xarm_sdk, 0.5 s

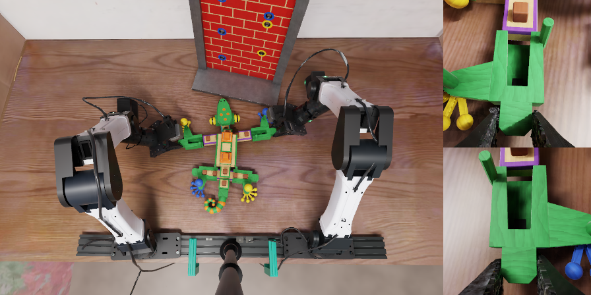R 359 -150 32, -14 62 -77, 98 17 -5, 22. L 318 170 35, 11 -71 -70, -99 -16 1, 22. Camera 0 21 873, 34 1 -94, 0 -100 -1
right.set_servo_cartesian([358.8, -149.6, 31.6, -176.5, -39.2, 97.4])
right.set_gripper_position(202)
left.set_servo_cartesian([318.1, 169.6, 35.0, 179.1, -45.7, -80.0])
left.set_gripper_position(197)

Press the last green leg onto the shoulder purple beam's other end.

right.set_servo_cartesian([356.3, -138.9, 31.6, -175.1, -39.4, 96.0])
right.set_gripper_position(99)
left.set_servo_cartesian([321.1, 160.6, 35.7, 178.8, -45.9, -80.2])
left.set_gripper_position(101)
